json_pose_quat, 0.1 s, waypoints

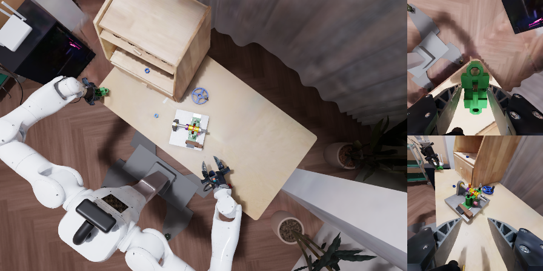R 386 -214 171, 40 70 -59, 90 -43 11, 52. L 331 518 33, 19 -1 -98, 62 78 11, 44. Camera 429 -148 1280, 4 3 -100, 58 -81 0
{"right": {"position": [0.386, -0.214, 0.171], "rotation": [0.200, -0.740, -0.497, -0.406], "gripper": 0.052}, "left": {"position": [0.331, 0.518, 0.033], "rotation": [0.090, 0.331, 0.939, 0.025], "gripper": 0.044}}

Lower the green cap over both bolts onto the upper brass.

{"right": {"position": [0.381, -0.197, 0.176], "rotation": [0.189, -0.697, -0.544, -0.427], "gripper": 0.056}, "left": {"position": [0.337, 0.489, 0.052], "rotation": [0.092, 0.306, 0.947, -0.016], "gripper": 0.000}}
